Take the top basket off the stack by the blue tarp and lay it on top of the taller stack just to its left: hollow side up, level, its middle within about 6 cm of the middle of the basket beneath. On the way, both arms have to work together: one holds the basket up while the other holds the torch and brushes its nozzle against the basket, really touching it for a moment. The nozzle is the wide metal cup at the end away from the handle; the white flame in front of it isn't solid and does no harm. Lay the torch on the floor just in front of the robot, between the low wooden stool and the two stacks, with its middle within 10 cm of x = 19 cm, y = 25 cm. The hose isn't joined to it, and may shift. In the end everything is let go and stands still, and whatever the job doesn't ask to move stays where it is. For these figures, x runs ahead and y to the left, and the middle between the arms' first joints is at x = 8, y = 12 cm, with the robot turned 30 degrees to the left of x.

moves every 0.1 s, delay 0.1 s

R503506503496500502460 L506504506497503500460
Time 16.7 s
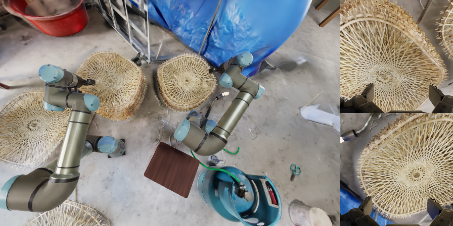C567 R599692416491589545401498484088 L375693379492589544401499484088

R507512506493501504460 L511508512495506500460
R518526511485502506460 L526516526489515501460
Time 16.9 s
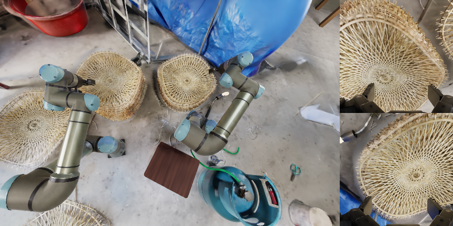C567 R600695417488591540401494485063 L378695382494591541401498489060

R526535514479502507475 L535521535486521501460
R540545513474502504491 L548524546484530501476
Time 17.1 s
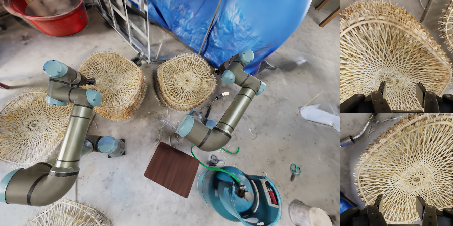C567 R606702420485595527402488488047 L385699388498595533400497503036

R548548510473501500500 L553524549484533500484
R557547505475500492500 L558522552487537500500
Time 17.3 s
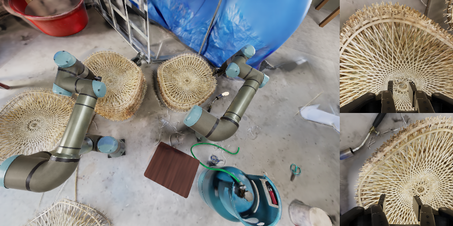C567 R612709421485598515401486490046 L392703395503597525402497519028

R561543502477499488500 L558521552489537499500
R566536498480498483500 L558519552493539497500
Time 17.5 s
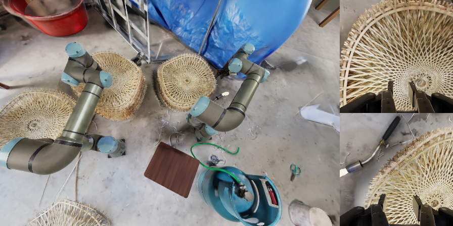C567 R626719421494600497401493491047 L405707406509598515412501547028

R569531497481498481500 L559517552495540496500
R571521495484498477500 L560516552499541494500
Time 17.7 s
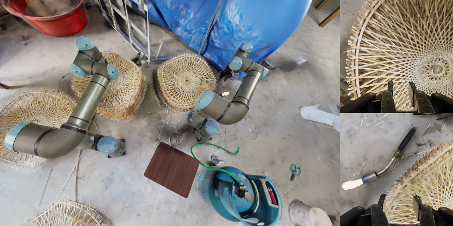C567 R638724420506599485401504490047 L416710415515598509426505567028

R573516494486498475500 L561515552501541494500
R573507488489500474500 L560515552503541492500
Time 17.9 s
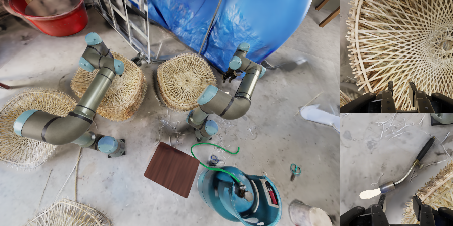C567 R652726418522595477403519487047 L427713424521598505446507584028

R572504483490501474500 L560513551505541492500
R558503474494505478500 L559513550508541491500
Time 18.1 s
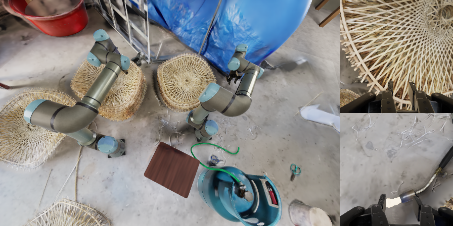C567 R664726415536589471407534487047 L438716433527596502470506595028

R545506469498508483500 L560513548510541491500
R519519462505512495500 L558513546512540491500
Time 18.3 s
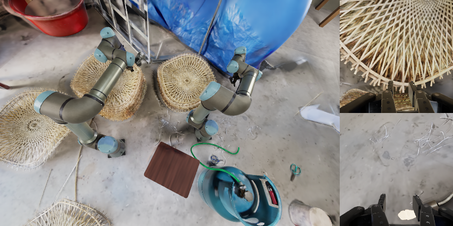C567 R671728409542585469410542492047 L449718441533594501495501600028

R503529459509515503500 L558512545513540490500
R479545462514517513500 L556512542515538490500
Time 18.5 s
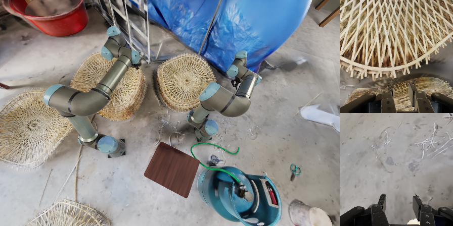C567 R670734401537588470408539503047 L459720449539592499519492598028

R468551468517518517500 L556512541516538489500
R456556480520518520500 L555514538518537489500
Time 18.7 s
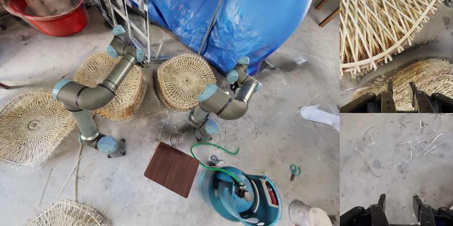C567 R664744396523595477405527517047 L469722456545589499541481589028

R452554488521518521500 L555515537519537489500
R449554501522518522500 L554520534521536490500
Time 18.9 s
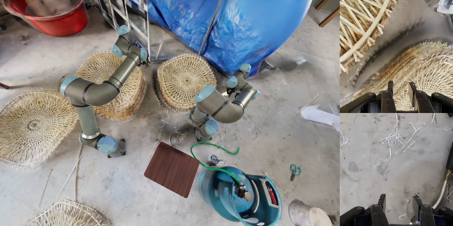C567 R655754395509599489405512530047 L479725462551586498558467575028

R448553507523518522500 L554522533522536490500
R453552513521516520500 L551531528520533490500
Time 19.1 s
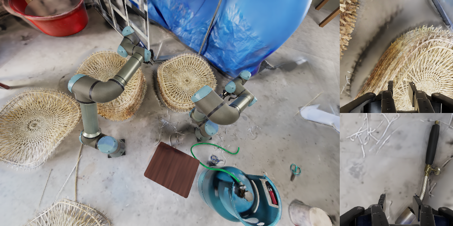C567 R648761396498600499408498539047 L486728467555584498567457560028

R458550514519514517500 L548536524519530490500
R472542511512509511500 L534537514512519494500
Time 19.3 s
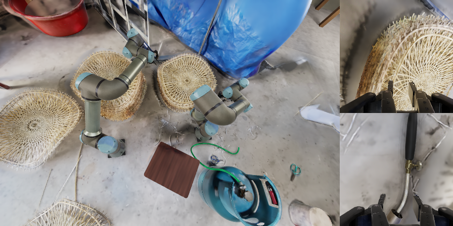C567 R640770399487598513413483546046 L495734471560580496574447541028

R481536507508506507500 L522532507507510497500
R490526502503502503500 L510525502502503499500
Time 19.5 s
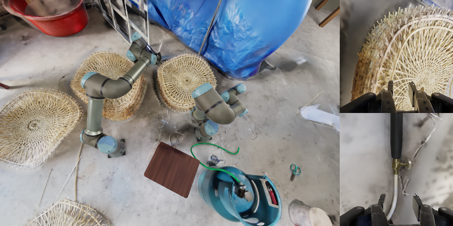C567 R636777400483597519416476548046 L500740473561579496576443532028

R493522500 L506523500
R497511499 L504514500
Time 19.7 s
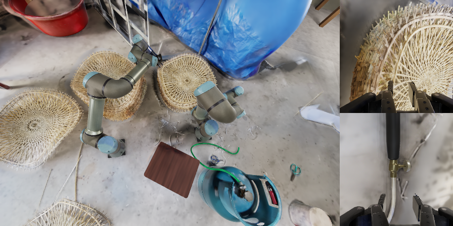C567 R635781400482596521416474549046 L501745473562578496576442530028

R498505500 L502507499
hold
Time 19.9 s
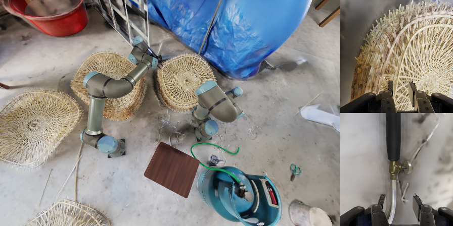C567 R634782400482596521416474549046 L501746473562578496576442530028

hold
hold
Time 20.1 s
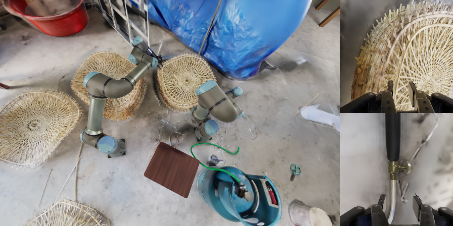C567 R634782400482596521417474549046 L501746473562578496576442530028

hold
R500501500
R500502500 L500501499
R500503500 L499502499
R499503499 L498502499
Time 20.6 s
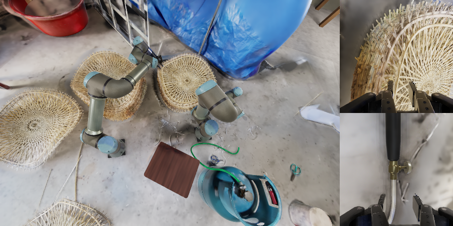C567 R634783400482596521416474549046 L501746472562578495576442530028

R499503499 L498501499
R500502499 L498501499
